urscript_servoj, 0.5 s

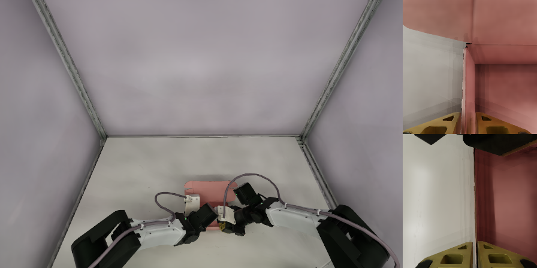R joints 34 93 44 -16 -31 -49, 225 -48 43, 0 64 -77, 100 -1 -1, 1. L joints -54 99 47 -13 -30 -48, 272 66 31, 61 -1 -79, 0 -100 1, 9. Camera -73 42 861, 70 -2 -71, -1 -100 1
servoj([0.5915, 1.6260, 0.7596, -0.2731, -0.5441, -0.8593]) # right
rq_move(252) # right
servoj([-0.9500, 1.7271, 0.8241, -0.2325, -0.5193, -0.8412]) # left
rq_move(231) # left

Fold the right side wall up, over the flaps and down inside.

rq_move(255) # right
servoj([-0.9514, 1.7145, 0.8250, -0.2614, -0.5248, -0.8411]) # left
rq_move(234) # left
